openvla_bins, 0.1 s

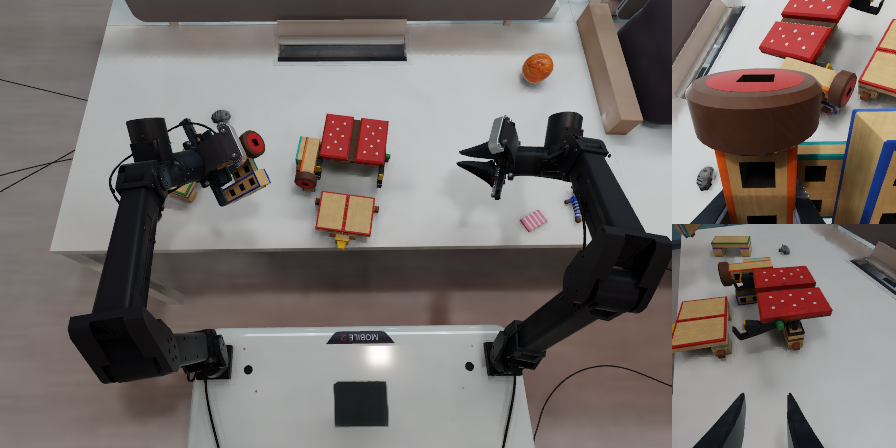R 272 -137 847, -86 -13 50, 33 -88 34, 29. L -203 -136 808, 54 -30 79, 41 91 7, 31. Camera 907, 1 -36 -93

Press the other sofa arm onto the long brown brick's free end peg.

128 128 128 128 128 128 85 138 127 127 137 131 139 0
